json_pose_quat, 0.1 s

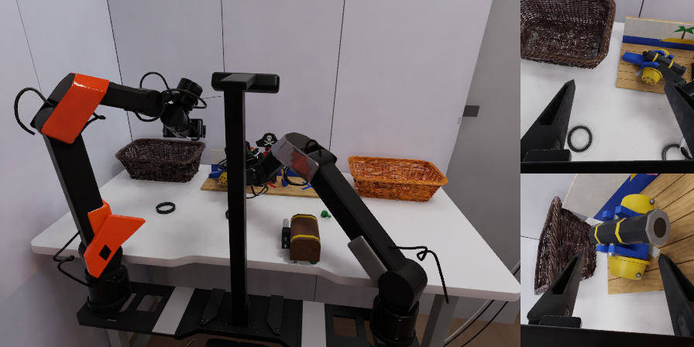R 446 122 65, 84 41 -35, -8 -55 -83, 71. L 339 226 228, 84 15 -52, 17 -99 -1, 85. Camera -556 -117 520, 90 13 -41, 14 -99 1
{"right": {"position": [0.446, 0.122, 0.065], "rotation": [0.396, -0.782, 0.256, -0.408], "gripper": 0.071}, "left": {"position": [0.339, 0.226, 0.228], "rotation": [0.044, -0.868, -0.073, -0.490], "gripper": 0.085}}

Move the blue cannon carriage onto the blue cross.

{"right": {"position": [0.457, 0.126, 0.058], "rotation": [0.394, -0.783, 0.254, -0.409], "gripper": 0.072}, "left": {"rotation": [0.044, -0.867, -0.074, -0.491], "gripper": 0.084}}
